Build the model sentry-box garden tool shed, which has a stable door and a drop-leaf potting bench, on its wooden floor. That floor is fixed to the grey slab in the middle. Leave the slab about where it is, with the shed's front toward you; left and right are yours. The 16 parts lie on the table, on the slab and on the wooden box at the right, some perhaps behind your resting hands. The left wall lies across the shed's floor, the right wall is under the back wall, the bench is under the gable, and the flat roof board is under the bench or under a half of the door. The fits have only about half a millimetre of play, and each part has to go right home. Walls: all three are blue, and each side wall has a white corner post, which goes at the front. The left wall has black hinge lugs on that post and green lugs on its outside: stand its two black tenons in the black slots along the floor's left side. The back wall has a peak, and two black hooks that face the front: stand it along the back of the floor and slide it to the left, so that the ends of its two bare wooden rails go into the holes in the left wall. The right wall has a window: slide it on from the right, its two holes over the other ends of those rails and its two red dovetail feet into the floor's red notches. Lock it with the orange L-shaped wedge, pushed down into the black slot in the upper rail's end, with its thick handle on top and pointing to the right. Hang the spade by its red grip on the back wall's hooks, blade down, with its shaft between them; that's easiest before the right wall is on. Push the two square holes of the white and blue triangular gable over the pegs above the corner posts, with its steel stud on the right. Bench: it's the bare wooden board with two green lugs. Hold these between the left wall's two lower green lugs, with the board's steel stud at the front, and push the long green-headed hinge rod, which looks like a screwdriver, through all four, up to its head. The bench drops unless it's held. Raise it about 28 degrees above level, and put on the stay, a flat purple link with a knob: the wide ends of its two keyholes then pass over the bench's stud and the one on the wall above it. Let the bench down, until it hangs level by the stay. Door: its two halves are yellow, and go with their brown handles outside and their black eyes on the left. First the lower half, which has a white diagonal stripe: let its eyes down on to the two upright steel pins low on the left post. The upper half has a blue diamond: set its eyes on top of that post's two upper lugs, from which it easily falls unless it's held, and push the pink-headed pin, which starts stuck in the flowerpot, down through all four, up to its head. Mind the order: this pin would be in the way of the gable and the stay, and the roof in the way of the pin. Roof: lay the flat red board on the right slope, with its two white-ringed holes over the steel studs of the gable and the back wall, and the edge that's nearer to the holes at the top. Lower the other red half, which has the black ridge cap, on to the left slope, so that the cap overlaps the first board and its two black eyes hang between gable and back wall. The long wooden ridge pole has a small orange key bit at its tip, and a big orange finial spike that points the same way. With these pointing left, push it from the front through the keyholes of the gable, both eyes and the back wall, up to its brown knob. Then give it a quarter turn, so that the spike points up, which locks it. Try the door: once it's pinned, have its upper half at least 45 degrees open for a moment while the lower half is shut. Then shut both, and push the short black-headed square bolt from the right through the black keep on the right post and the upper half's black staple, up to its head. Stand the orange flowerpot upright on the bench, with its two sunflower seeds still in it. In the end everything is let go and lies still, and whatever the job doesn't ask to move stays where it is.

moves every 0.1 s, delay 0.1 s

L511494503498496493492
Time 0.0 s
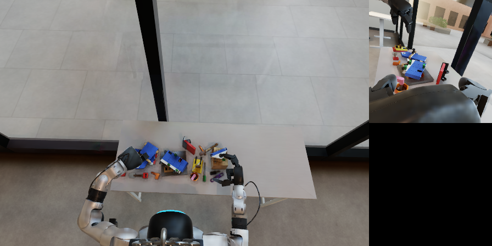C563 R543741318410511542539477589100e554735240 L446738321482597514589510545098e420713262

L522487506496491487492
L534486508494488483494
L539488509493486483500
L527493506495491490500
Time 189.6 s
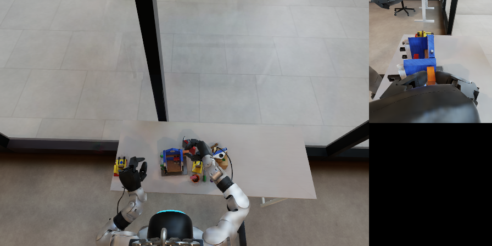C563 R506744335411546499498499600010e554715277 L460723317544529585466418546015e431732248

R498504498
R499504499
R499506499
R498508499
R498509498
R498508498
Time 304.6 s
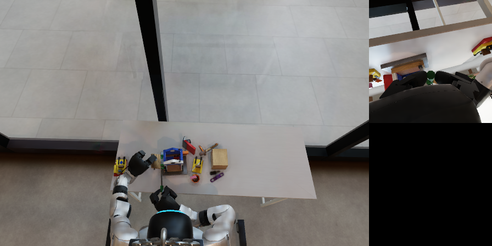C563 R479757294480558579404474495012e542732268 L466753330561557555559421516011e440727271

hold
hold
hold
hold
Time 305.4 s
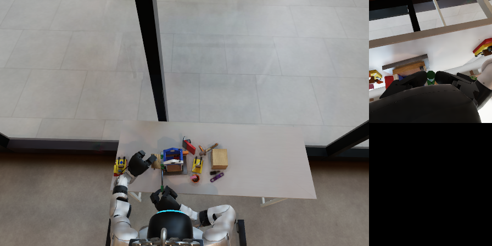C563 R480757294480559578404473496012e543732268 L466753330561557555559421516011e440727271

hold
hold
R500501500502500500492
R500501500503499501492
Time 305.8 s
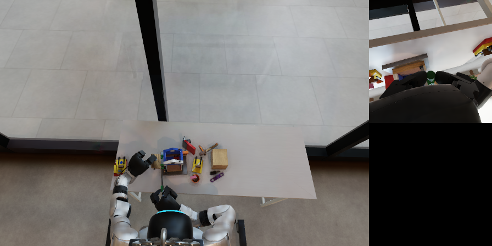C563 R480757294481559579404474496012e543732268 L466753330561557555559421516011e440727271

hold
hold
R500500500
R500500500
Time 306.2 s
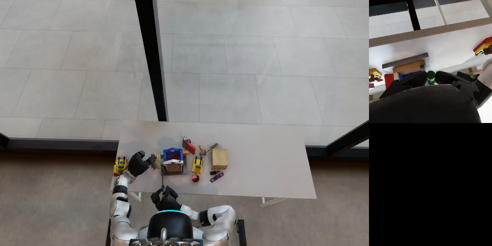C563 R480757294480557580404474495012e543732268 L466753330561557555559421516011e440727271

R499500502e493495510
R500501503e492494512
R500502503
R502504502
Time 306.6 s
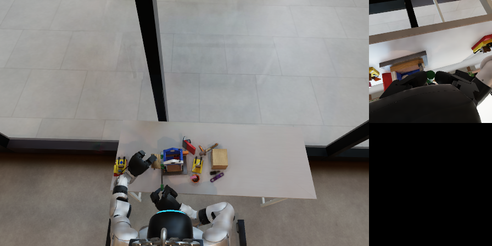C563 R480757295479556580404473494012e541731271 L466753330561557555559421516011e440727271

R500501503
R499499504
R498499505e493495509
R498500505e493495509
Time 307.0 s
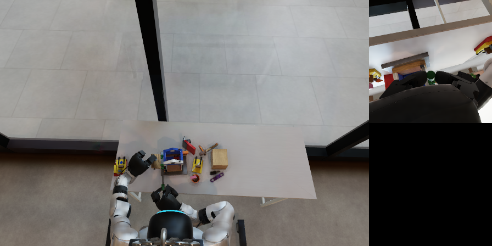C563 R480757296480557580404473495012e541731271 L466753330561557555559421516011e440727271

R500501505
R501501504
R500500504
R500500503
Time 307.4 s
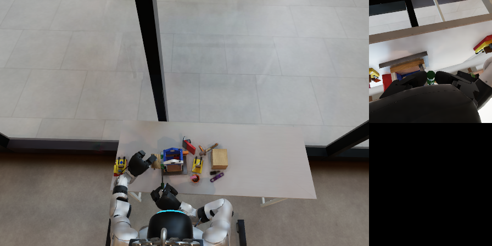C563 R480757297479557580404473494012e539730273 L466753330561557555559421516011e440727271

R500500502
R500500502
R500500502
hold
